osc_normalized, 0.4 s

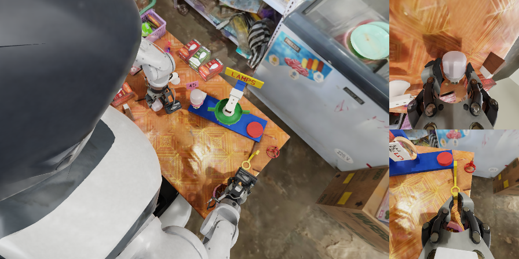R 307 -278 95, 85 17 -50, 20 -98 0, 9. L 277 218 33, -26 3 -97, -96 13 26, 52. Camera 128 -177 925, 20 19 -96, 71 -71 1

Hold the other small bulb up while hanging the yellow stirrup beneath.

[-0.001, 0.003, 0.000, 0.003, -0.001, -0.002, 1.00, 0.003, -0.001, 0.000, 0.000, 0.000, 0.000, 0.80]
